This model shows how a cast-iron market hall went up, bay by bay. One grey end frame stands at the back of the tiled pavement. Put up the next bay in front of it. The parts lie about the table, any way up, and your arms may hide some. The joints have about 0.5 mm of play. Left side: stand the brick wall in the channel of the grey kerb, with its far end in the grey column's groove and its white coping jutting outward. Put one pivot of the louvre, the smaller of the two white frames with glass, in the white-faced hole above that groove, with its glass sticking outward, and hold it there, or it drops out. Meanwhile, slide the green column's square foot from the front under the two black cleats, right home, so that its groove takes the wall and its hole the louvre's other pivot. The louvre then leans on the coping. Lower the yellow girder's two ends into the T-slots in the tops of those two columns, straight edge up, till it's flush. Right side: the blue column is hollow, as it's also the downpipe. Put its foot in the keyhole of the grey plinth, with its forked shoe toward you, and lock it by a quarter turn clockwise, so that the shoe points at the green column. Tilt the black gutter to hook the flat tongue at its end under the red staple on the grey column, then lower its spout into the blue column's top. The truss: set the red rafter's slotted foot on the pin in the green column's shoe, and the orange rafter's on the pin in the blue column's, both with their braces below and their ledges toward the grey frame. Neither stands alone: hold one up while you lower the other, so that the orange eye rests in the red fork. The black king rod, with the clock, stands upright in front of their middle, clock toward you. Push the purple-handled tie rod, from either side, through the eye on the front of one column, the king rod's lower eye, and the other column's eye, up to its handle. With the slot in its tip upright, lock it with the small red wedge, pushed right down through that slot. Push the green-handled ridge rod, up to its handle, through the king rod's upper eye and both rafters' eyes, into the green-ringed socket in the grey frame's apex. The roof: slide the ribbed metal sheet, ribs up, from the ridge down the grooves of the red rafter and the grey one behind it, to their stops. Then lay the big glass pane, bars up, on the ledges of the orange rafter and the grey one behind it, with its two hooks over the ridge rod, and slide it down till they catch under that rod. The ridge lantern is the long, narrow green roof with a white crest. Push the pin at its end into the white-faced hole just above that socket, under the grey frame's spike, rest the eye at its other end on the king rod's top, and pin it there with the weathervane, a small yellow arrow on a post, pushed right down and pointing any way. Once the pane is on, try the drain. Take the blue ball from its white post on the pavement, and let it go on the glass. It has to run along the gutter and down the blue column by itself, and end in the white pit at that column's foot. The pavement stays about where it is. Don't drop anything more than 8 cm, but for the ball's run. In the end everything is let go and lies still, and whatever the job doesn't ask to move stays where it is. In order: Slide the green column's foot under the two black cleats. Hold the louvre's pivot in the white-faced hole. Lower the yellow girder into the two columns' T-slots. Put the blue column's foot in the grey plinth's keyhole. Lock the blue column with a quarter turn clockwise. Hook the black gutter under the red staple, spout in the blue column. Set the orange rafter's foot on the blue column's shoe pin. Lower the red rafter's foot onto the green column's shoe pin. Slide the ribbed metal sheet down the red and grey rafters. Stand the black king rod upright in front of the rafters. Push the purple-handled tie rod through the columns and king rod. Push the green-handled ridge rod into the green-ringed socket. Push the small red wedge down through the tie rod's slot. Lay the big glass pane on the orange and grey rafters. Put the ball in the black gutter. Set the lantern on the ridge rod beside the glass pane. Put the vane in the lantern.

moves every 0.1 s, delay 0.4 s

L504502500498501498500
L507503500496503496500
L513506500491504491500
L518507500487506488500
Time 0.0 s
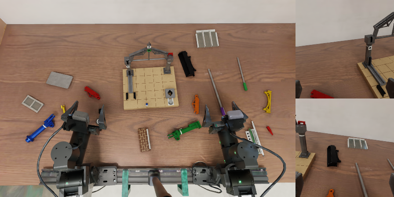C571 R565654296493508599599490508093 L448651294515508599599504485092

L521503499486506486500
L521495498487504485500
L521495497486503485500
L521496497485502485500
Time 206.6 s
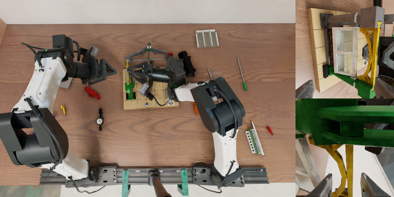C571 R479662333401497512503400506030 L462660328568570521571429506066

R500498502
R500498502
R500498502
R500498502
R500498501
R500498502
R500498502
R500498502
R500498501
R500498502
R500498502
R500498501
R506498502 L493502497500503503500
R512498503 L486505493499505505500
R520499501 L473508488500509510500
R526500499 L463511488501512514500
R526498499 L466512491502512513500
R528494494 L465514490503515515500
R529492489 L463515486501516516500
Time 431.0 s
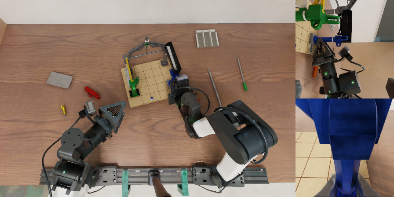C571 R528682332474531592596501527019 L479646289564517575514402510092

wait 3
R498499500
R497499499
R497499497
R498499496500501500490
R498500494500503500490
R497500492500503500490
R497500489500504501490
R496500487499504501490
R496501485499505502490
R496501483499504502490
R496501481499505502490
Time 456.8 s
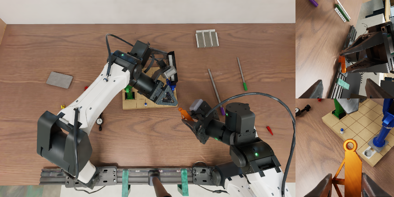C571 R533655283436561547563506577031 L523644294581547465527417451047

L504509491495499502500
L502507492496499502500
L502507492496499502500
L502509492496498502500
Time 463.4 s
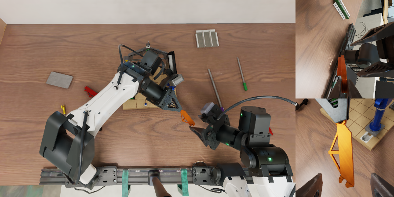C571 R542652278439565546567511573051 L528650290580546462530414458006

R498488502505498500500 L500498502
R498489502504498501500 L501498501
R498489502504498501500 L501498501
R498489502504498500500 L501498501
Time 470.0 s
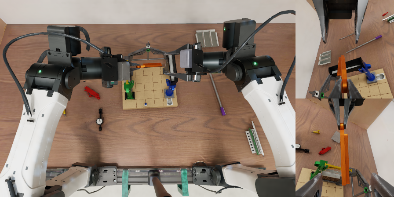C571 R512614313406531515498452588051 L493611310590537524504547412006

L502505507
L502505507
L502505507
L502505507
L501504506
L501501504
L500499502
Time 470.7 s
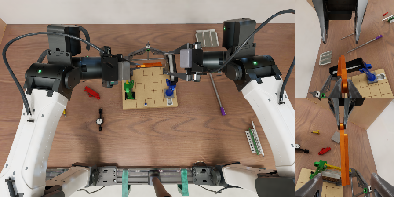C571 R512614313406530515498452588051 L493611310590537524504547412006

hold
hold
hold
hold
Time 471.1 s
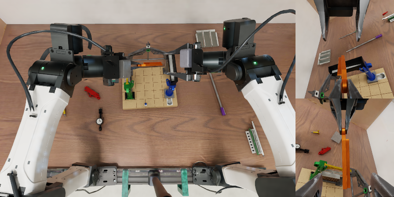C571 R512614313406530515498452588051 L493612311590537524504546411006

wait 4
R496502501
R492503502500499499500
R486505504500498499500
R485507507
R487506508501500499500
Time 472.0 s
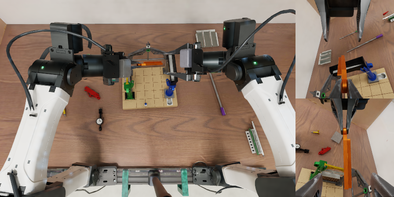C571 R512614313406530514498452588051 L493612312590537524504547412006

R490506507
R491506507499503499500
R492506506499504499500
R493509505497504498500
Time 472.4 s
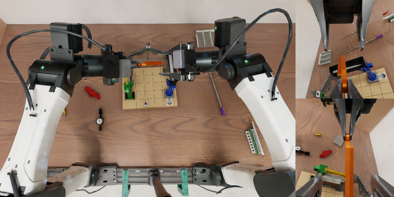C571 R507615314405530510494451587051 L493612312590537524504547412006

R496511505496504498500
R496513505496504498500
R495513506496504498500
R497514505496504498500
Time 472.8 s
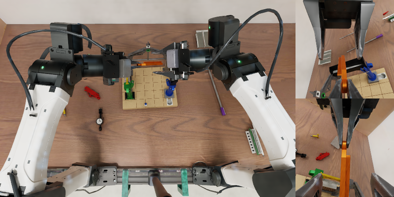C571 R503614314405529510493448585051 L493612312590537524504547412006

R500515505495504498500
R502515504495504498500
R502515503495503498500
R502515503496503497500
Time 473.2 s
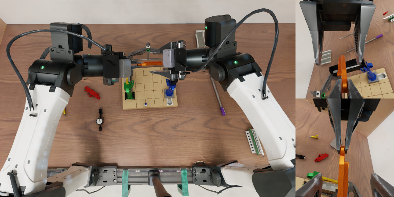C571 R501614315405528510494448585051 L493612312590537524504547412006

R502515504496503497500
R502514504496503498500
R502513503496503498500
R502512502496503498500
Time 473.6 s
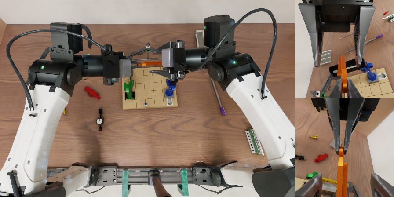C571 R501614315405528511494448585051 L493612312590537524504547412006

R502513502496503498500
R502512502497503498500
R502512503497503498500
R502513502496503498500
R502513503496503498500
R502512502497503498500
R502512502497503498500
R502513502496503498500
R502513502496503498500
R502512502496503498500
R502512502497503498500
R502513503497503498500
R502513502496503498500
R502513502496503498500
R502513502496503498500
R502513503496503498500
R502513503496503498500
R502510502497503498500
R502510502498503498500
R502509502498503498500
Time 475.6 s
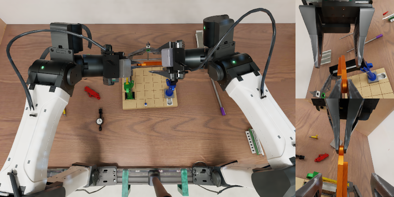C571 R501615315405529511494449586051 L493612312590537524504547412006

R502509502498502498500
R502508501498502499500
R501507501498502499500
R501508501498502499500
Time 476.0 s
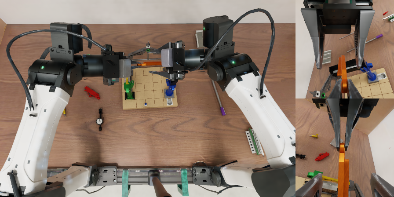C571 R501615315405530511494450586051 L493612312590537524504547412006

R502507501498502499500
R502507501498502499500
R502507501498502499500
R502507501498502499500
R502507501498502499500
R502507501498502499500
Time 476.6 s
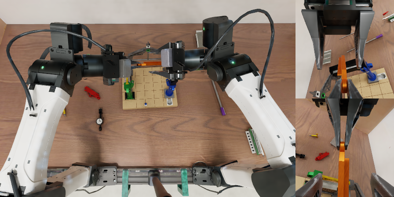C571 R501616315405530511495450586051 L493612312590537524504547412006

R501505501
R501502501
hold
hold
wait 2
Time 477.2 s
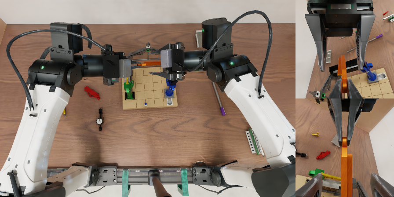C571 R501617316406531512495451587051 L493612312590537524504547412006

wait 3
R501499499500500500460
R501499499500500500460
R501498499500500500470
R500498499500500500488
R500498499500500500491
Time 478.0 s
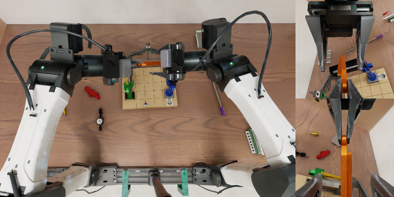C571 R501618316406531512495452587031 L493612312590537524504547412006

R500499499500500500491
R501498499500500500491
hold
hold
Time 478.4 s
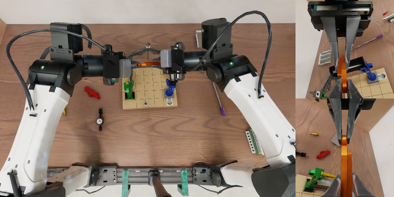C571 R501618316406531512495452587010 L493612312590537523504546412006

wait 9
L500500500501500500521
L500500500501500500521
L500501500501500500515
R499498501
R499498501
R500498501
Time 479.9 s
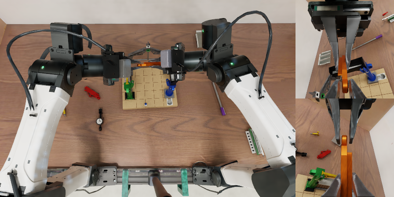C571 R501618315406531512495452588010 L493612312590537523504546411026

R500498501
R499498501
R499498500
R499498501 L500502499
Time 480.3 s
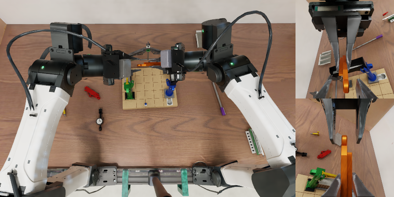C571 R501618315406531512495452588010 L493612312590537523504547412026

R500498501 L500502499
R500498501 L500502499
R500498501 L500502499
R499498500 L500502499
R499498500 L499502499
R499498500
R500498501
R500498501
R500498501
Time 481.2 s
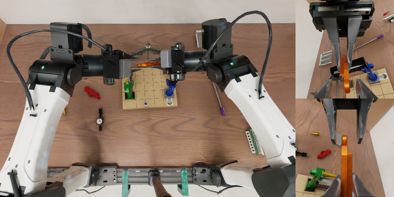C571 R501618315406531512495452588010 L493612312590537524504547412026

R499498500 L494498498
R499498500 L488496497
R500498501 L483492496
R500498501 L481486498504500500500
L484481500506500499500
L487482501507501499500
L489485501505501499500
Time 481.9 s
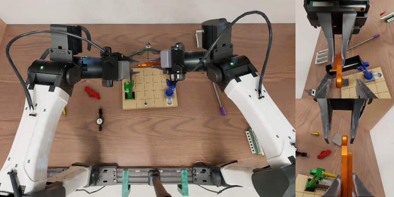C571 R501618315406531512495452588010 L491614310589539522504542410026

R499498500 L492487503505501499500
L492489504504501499500
L492491504
L491491505
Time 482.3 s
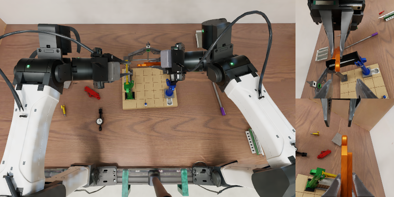C571 R501618315406531512495452588010 L486611308589539523504544410026

L491490505503500499500
L493491505503500499500
L495492505503500499500
L497494506
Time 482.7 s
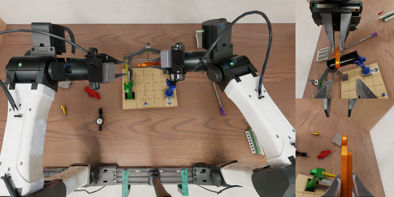C571 R501618315406531512495452588010 L484610307590538522503545411026

L497494506
L497495506
L498494506
L498494506
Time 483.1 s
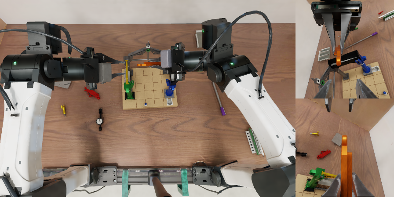C571 R501618316406531512495452588010 L483609307590538523503546411026

L498495506
L498495506
L498495506
L498495506
L498495506
L498495505
L498496503
L499498501
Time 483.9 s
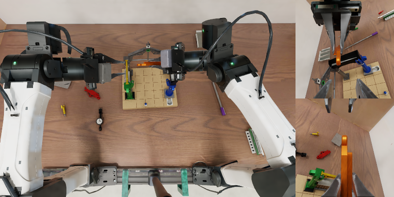C571 R501618316406531512495452587010 L483609307590538523503547412026

hold
hold
hold
L495506501499499503540
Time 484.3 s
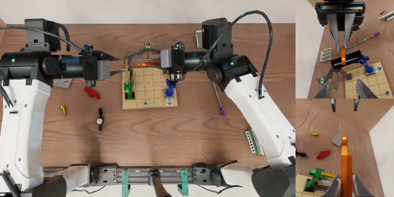C571 R501618316406531512495452587010 L482608309590537524503548412026

L492513502499499507540
L485525505499499513539
L479535508499499518521
L480533508501499518510
L478535508502500520500
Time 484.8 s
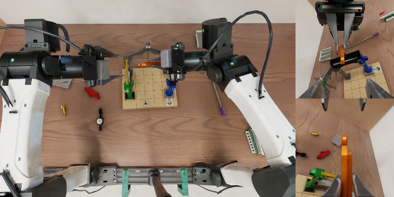C571 R501618316406531512495452587010 L481608308590538523503545411065

L476537506501500522500
L477534506500500520500
L475537506499500521500
L473540505498500522500
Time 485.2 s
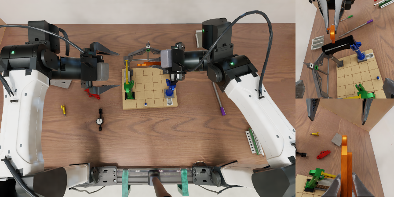C571 R501618316406531512495452587010 L476617309583551521498541409086

L476536504498499520500
L475540502496499520500
L473545502495499522500
L475544501494499519500
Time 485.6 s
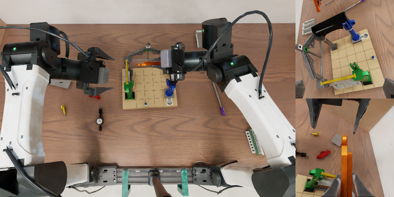C571 R501618316406531512495452587010 L470627311573565521491540409086

L473546501493499521500
L472548500493499522500
L476543499494499520500
L475544498493499521500
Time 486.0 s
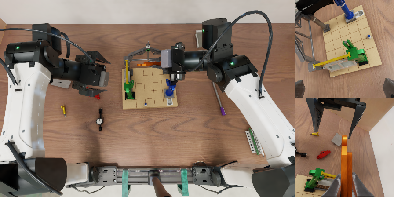C571 R501618316406531512495452587010 L464636313561577520485536408086

L473545499493500522500
L476542498493500520500
L474544497493500521500
L473545497493500522500
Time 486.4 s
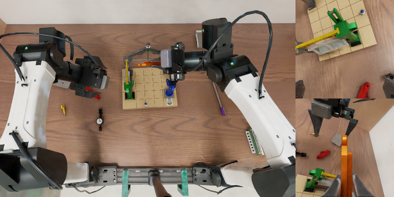C571 R501618316406531512495452587010 L458646314547587518481530407086

L477540496493500520500
L476542495492500521500
L474542496493500522500
L476539495493500520500
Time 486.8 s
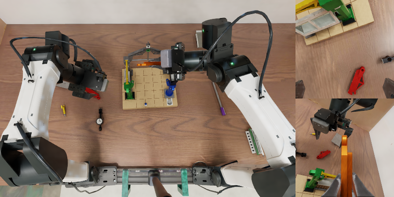C571 R501618316406531512495452587010 L450656316531594516478523405086

L477537493492499519500
L479532493493499518500
L481529493494500516500
L484526492494499515500
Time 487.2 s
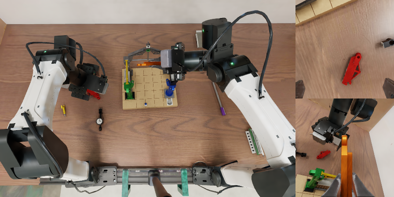C571 R501618316406531512495452587010 L444667317514598512475515404086

L486522493495499513500
L490518492495499510500
L490516492496499509500
L491516492496500509500
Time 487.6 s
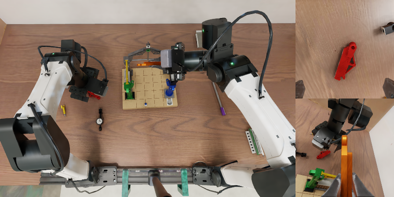C571 R501618316406531512495452587010 L439674318502600509474509404086

L491517492495500509500
L492518492495500509500
L492517492495500509500
L493514492496500508500
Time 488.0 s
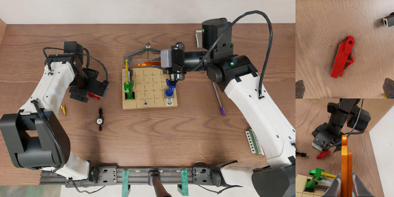C571 R501618316406531512495452587010 L437676318496600508473507404086

L495511492496499507500
L496510491497500506500
L497509492497500505500
L497509491497500504500
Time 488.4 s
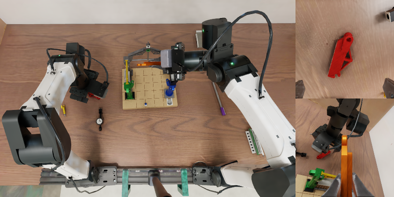C571 R501618316406531512495452587010 L435679318492599506473504404086

L497508492497500504500
L497508492497500504500
L497508492497500505500
L497508492497500505500
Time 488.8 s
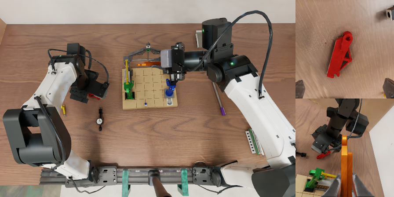C571 R501617316406531512495452587010 L435680318491599506473504404086

L497508492497500505500
L497508492497500504500
L498508492497500504500
L498506494497500504500
L498505495498500503500
L498505495498499503500
L498505495498499503500
L498505495498500503500
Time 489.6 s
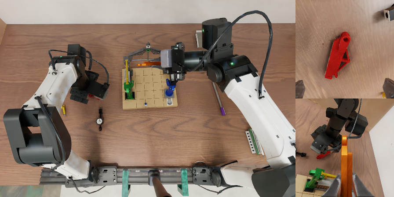C571 R501617316406531512495452587010 L435680318490599505473503404086

L498505495498500503500
L499505495498500503500
L499505495498500503500
L499505495498500502500
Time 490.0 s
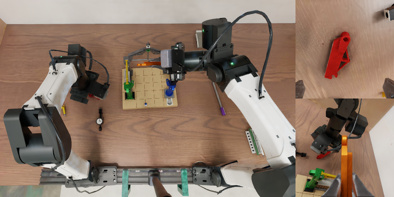C571 R501617316406531512495452587010 L435680318490599505473502404086

L498505495498500502500
L498505495498500502500
L497510495497500500500
L495515495496500498500
L495523495495500495500
L495527495496500493500
L497526494496501492500
L500523493496501494500
L502519494497501496500
L502517494498501497500
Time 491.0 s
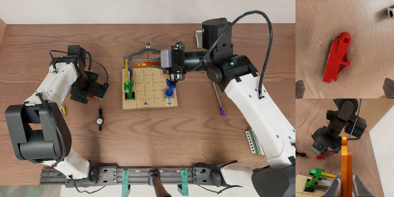C571 R501617316406531512495452587010 L433685318493600503474501403086

L501516493498501498500
L500515493497501498500
L500512493497501499500
L500512493
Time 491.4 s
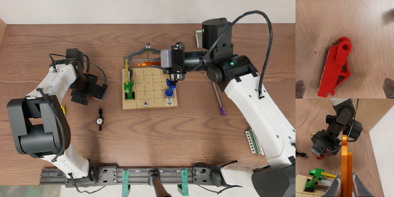C571 R501617316406531512495452587010 L433690318497600502474502403086

L500513494
L500512493
L500510493497501499500
L500507493
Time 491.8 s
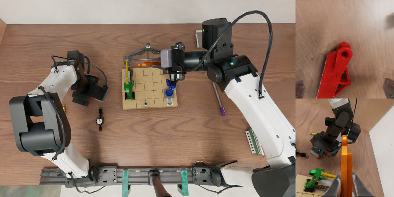C571 R501617316406531512495452587010 L434692318498600502474502403086

L500506494
L500506494
L500506494
L499506494
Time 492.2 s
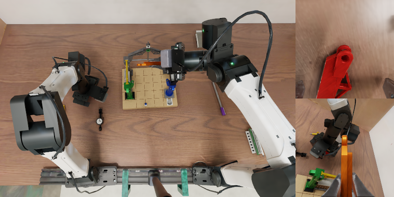C571 R501617316406531512495452587010 L434694318498600502474501404086

L500506494
L500506494
L500506494
L499505494
L500505494
L500505495
L500505495
L500505495
L500504495
L500504495
L499503496
L499503497
L499503497
L500502498
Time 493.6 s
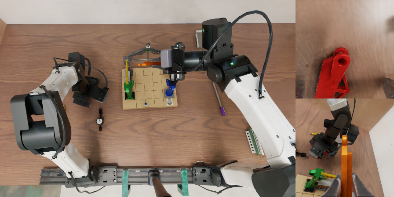C571 R501617316406531512495452587010 L434695317499600501473500404086

L500502498
L500502498
L500502498
L500502498
L500502498
L500502498
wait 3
L499500500500500500489
L499500500500500500489
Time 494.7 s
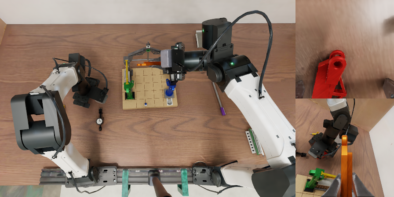C571 R501617316406531512495452587010 L434695316499600500473500404086

L500500501501500500493
hold
hold
hold
L501500502501500500487
